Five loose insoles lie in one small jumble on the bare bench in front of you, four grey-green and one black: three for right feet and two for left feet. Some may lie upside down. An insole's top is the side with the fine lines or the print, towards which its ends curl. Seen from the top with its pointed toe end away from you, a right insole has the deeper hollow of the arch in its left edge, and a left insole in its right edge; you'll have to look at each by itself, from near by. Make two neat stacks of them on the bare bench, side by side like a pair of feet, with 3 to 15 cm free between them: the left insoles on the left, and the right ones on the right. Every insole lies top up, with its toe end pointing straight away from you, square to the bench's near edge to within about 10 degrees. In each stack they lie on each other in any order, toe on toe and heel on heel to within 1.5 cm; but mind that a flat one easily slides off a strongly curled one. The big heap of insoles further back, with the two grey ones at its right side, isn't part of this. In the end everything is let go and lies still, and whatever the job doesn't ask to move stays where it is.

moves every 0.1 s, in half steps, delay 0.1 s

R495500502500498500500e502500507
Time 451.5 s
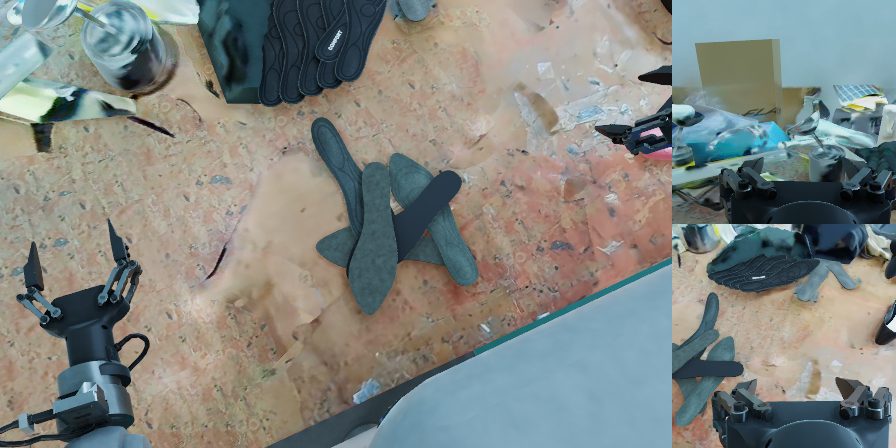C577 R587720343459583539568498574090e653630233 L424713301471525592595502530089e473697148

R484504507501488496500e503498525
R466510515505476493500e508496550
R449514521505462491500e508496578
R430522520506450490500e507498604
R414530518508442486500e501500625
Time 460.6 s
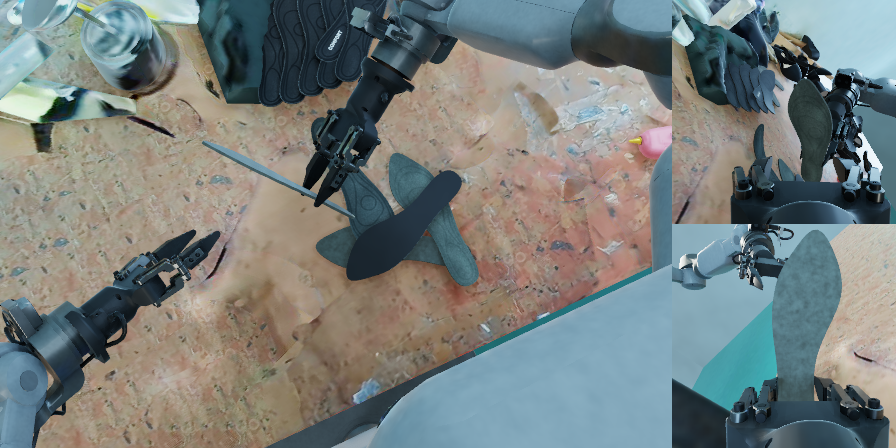C577 R491743317446533422458569559042e583659330 L461729304569529567555420478070e415687169

R485492494472530496490 L522516504495514481500e469494548
R487492495474526496490 L521518502494514483500
R493496495485516499490 L515514501495508490500
R493498495485516499490 L512512502495508490500e479492533
R488492498482520497490 L516508502494510487500e473488541
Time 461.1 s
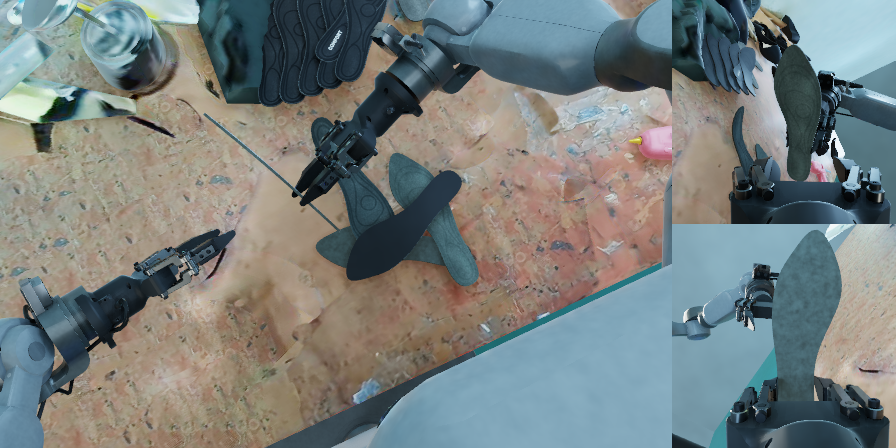C577 R487741316431520430472581551042e590663327 L467732304579520558540412476070e411689179

R491496495482518497490e521506491 L512512502495510490500
R493494495484516498490 L515512501495510490500
R493498495486514497490 L514512503495508490500e486496537
R495498496485514499490 L511510504497508490500e480490540
R493496497487512499490 L509510499497508492500
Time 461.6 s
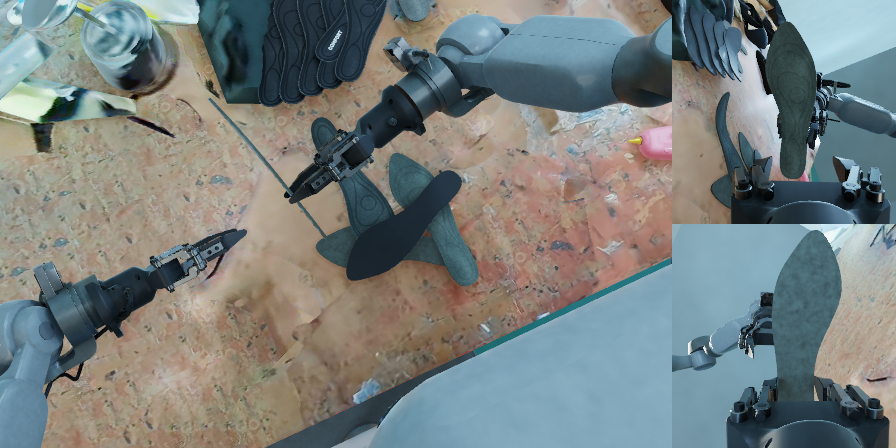C577 R484739316421512439480588543042e595665325 L471733305585513550528407476070e407688188

R495498496488512498490 L508508501497506492500
R493496497490512498490 L510508502497506492500e489492530
R497498497490510498490 L507508503498504493500e481486533
R497498497492508499490 L506508500498506495500
R496498499492508499490 L507508498498506495500
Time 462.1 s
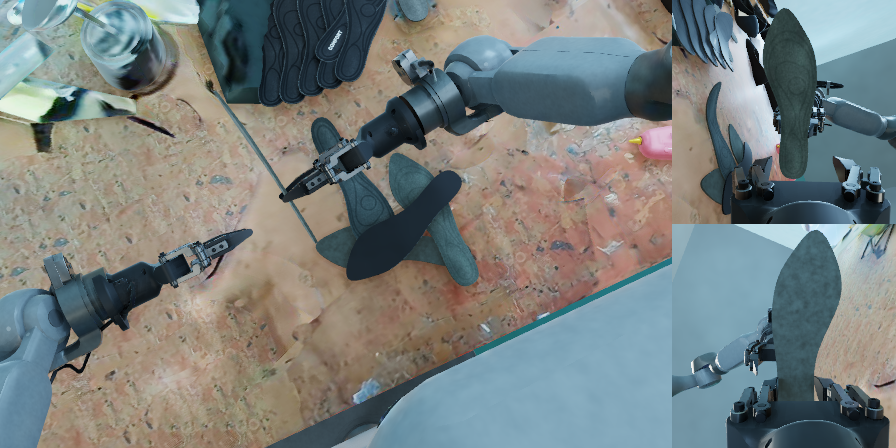C577 R482738316416507446485592536042e599666323 L473735305589508545520405477070e404686195

R494496498492508499490 L506504502498504495500
R497498497494506500490 L504504501e484484524
R497498497494506500490 L504504501499502497500e480478529
R496500499494508498490 L504508500499506497500
R496498499492508499490 L506508500498506495500
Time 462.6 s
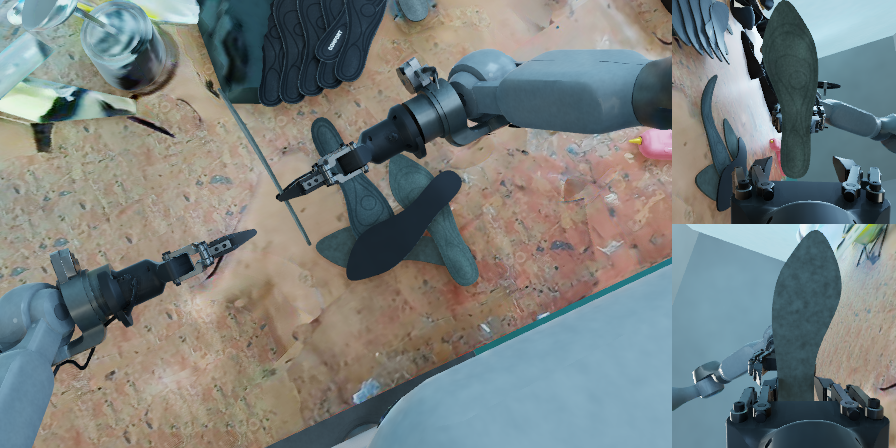C577 R481737315413505451488594531042e601666322 L475735305591505542515404477070e402684200

R496496499492508499490 L507506503498504495500
R494498498492508499490 L506506500498504495500e492490527
R495496496492508499490 L506504500498504495500e488486532
R497498497492508499490 L506506500497504497500
R499500497494506498490 L504504501
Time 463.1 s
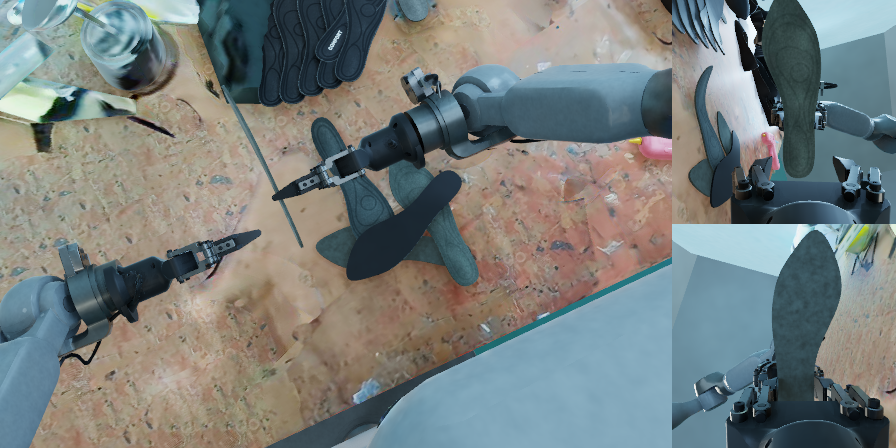C577 R480736315410503458491596525042e603667320 L476736305592501539510403479070e402684206

hold
Le496494511
Le496494511
hold
hold
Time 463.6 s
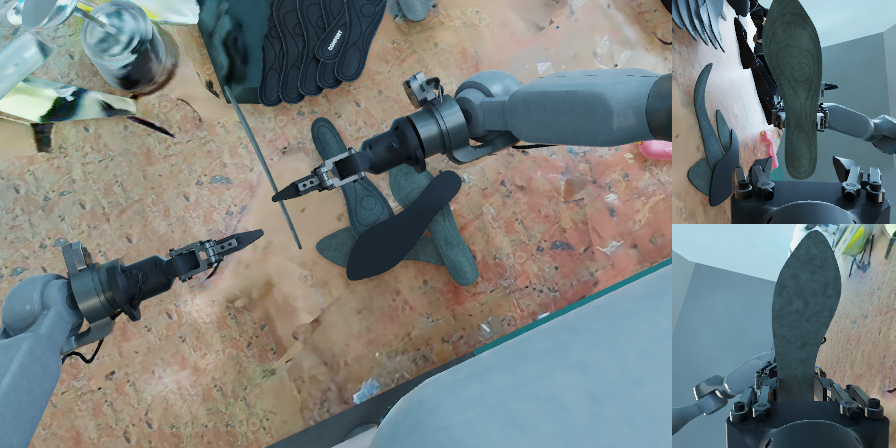C577 R480736315409503459492597524042e605667320 L477737305592500538509403479070e401683208

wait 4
L511500504
L523500507
L533496508501502498500
L534496507e500498522
L522498504e494490521
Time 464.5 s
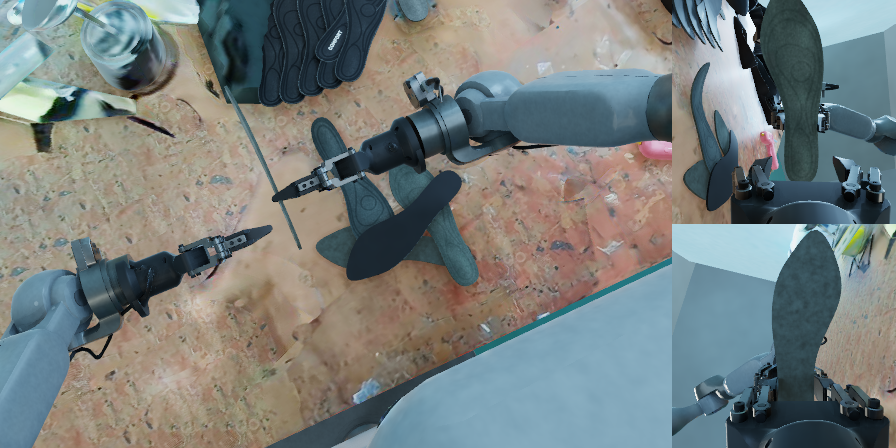C577 R480736315409503459492597524042e605667320 L481737307592500538509403479070e402684209

L522498504
L527498508498502499500
L526496506
L520496503
L516498504499500497500e493490519
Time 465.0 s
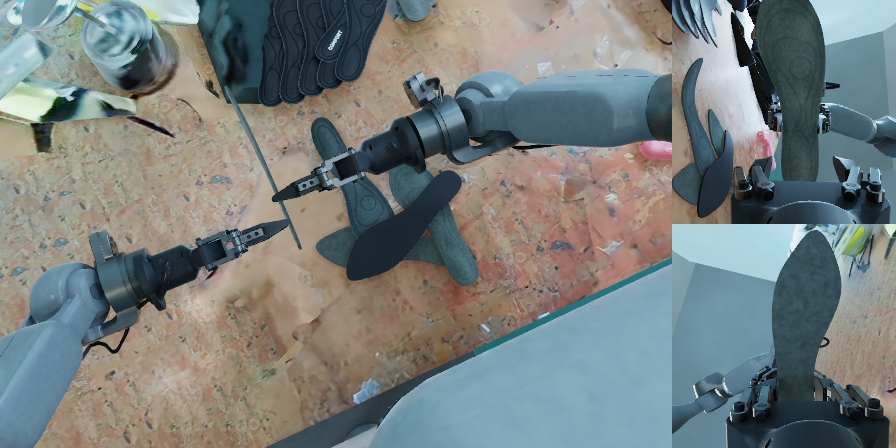C577 R480736315409503459492597524042e605667320 L485736309593500538508402480070e402683213

L515498501499500497460e494488517
L508502497500502500460
L503500499500500500462
L504496500500502500479
L504496500500502500480
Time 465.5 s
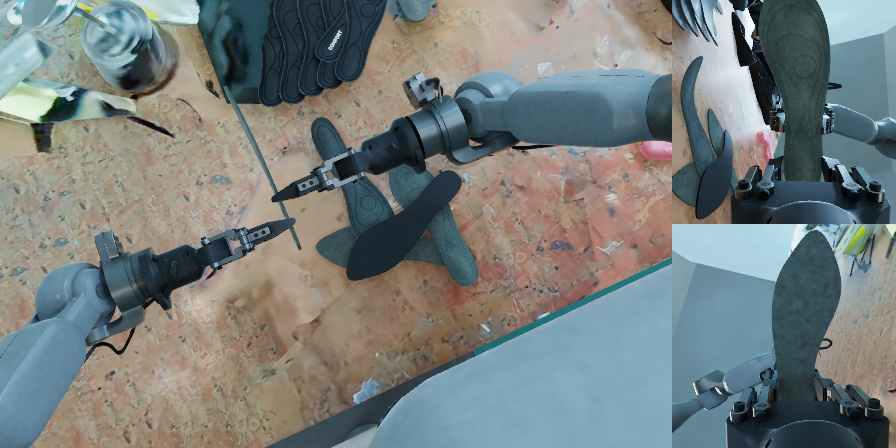C577 R479736315409502459492597524042e605667320 L487737309593500538508402480042e401682215

L504496500501500498480
R499502502502500501523 L504496500
R499502502502500501523 L504496500
R500500500500500500519 L504496500
R501498498499498502505 L504496500
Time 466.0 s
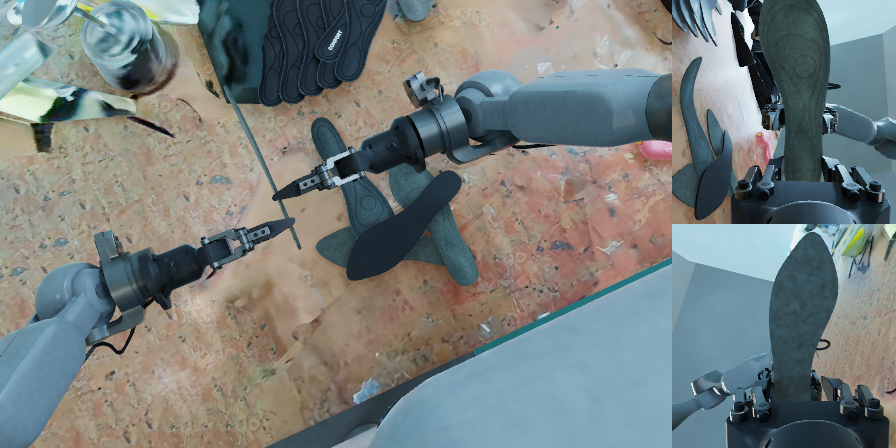C577 R480736315409503459492597525061e604667320 L487736309592499538507402480042e401682215

L503498499
hold
R500498496
R511496500 L490502494
R521498506 L478502490
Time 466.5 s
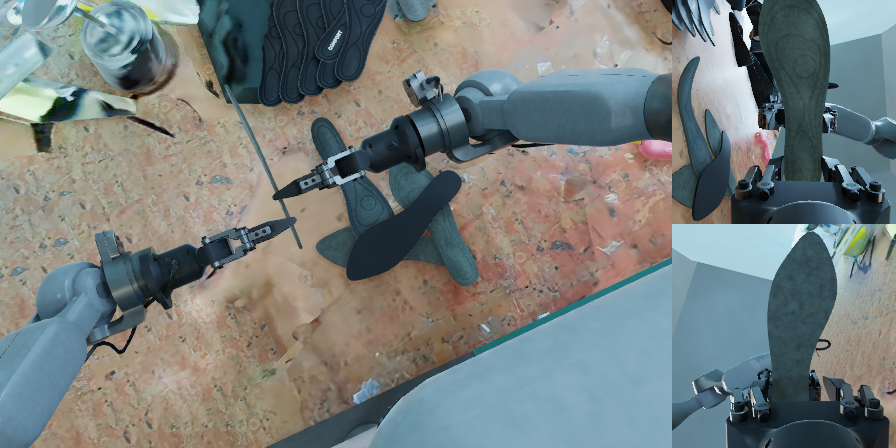C577 R480736315409502459491597524063e604667320 L487736309593498538507402480042e401682214

R518500509 L482504491
R518506509510494497500 L490510488494500510490
R523508507519486495500 L495514479492500516490e474464490
R525504514521486495500 L493508478494500517490e472458489
R524502516520486497500 L499512474494502517490
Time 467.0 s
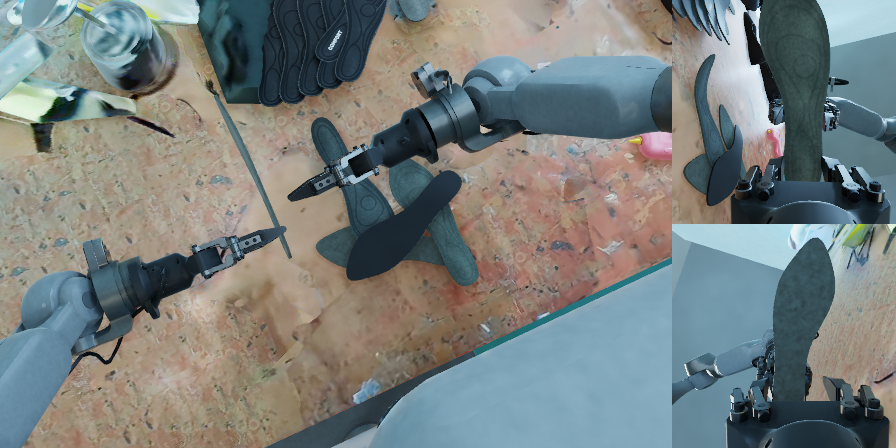C577 R485738316412508453492595531063e605665320 L483738306592507539514402484042e398678212

R525506512523484496500 L501512475491502518490
R521506512521486495500 L502512477492500516490
R521504512520486497500 L503508480492500514490
R524508511523484496500 L505512476492500516490e482466491
R522508510523484496500 L504510478492500516490e482464495
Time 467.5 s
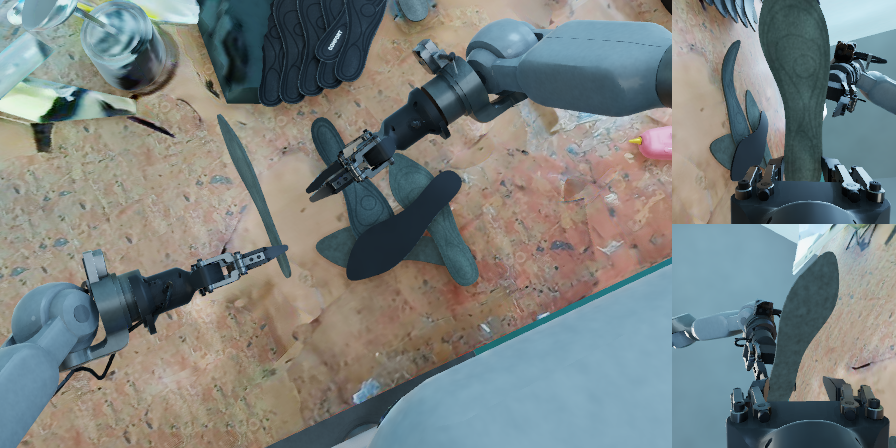C577 R492741317420521444490588547063e604660323 L483742300590524538529405492042e394671207

R522504510520484497500 L505510476494502517490
R524506509523484496500 L506512474491502518490
R522506510520486497500 L507510477492500516490
R520504510520484497500 L508508479494500517490
R523510507523482496500 L509514478491500518490e489474500
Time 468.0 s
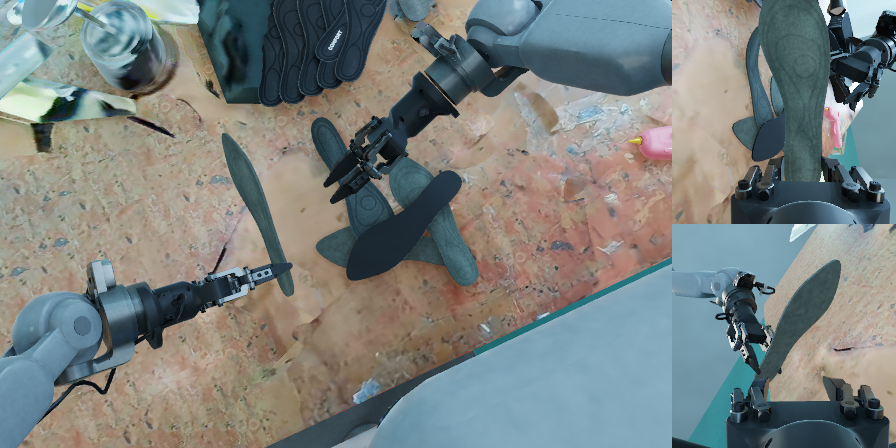C577 R498744319430535438486578561063e603655325 L484746295584541535544410499042e391665205

R518506509520484497500 L508510479492500514490e490474505
R519506507520486497500 L509510478494502515490
R524508505523484496500 L507514477491500518490
R522506504520484497500 L508510479492500516490
R519506505520484497500 L509510478492500516490
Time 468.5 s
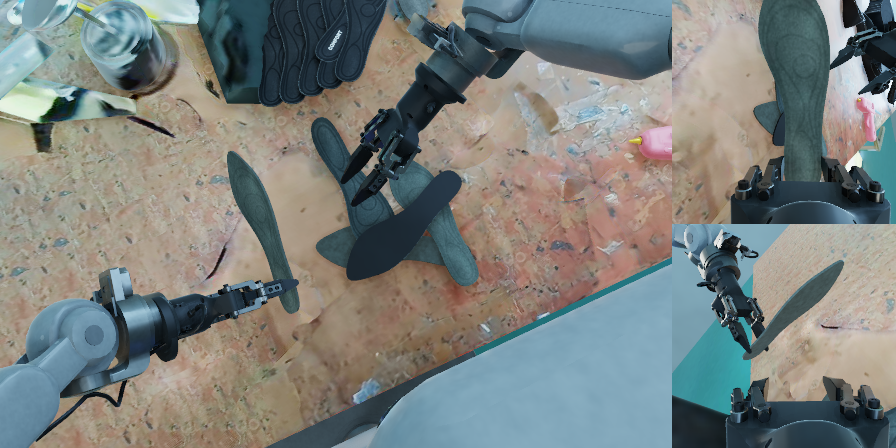C577 R504748321441550437479566572063e604650326 L486751290577556532557418506042e389661205

R521510506523484496500 L507514475491500518490
R519506505520484497500 L510510478494500515490e496486511
R519506505520484497500 L510510480494500515490e496486516
R521510506522482498500 L509514478491502518490
R520506503520484497500 L512510479492502516490
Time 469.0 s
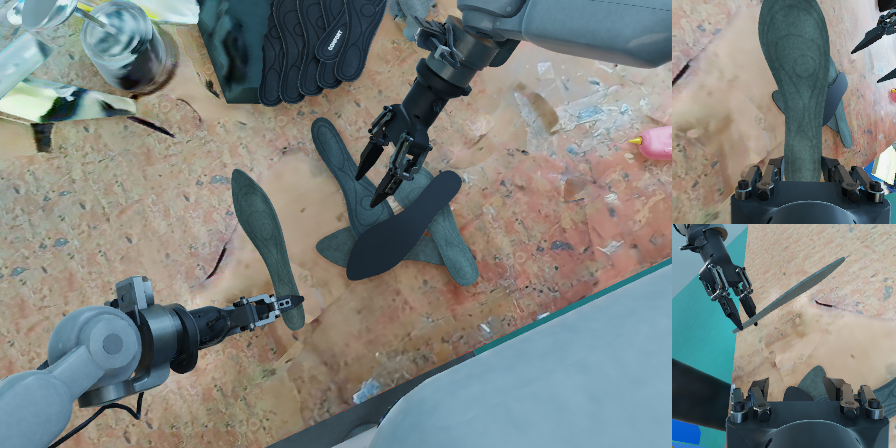C577 R510752322452564440470553580063e604645327 L487755284567569528569429513042e388659206

R520508503520484497500 L512510481492500516490
R522510504521484495500 L510514478492500516490
R520508503520484497500 L512510481492500514490
R520508503520484497500 L512512481492500516490
R523510502520484497500 L512512481493500519490
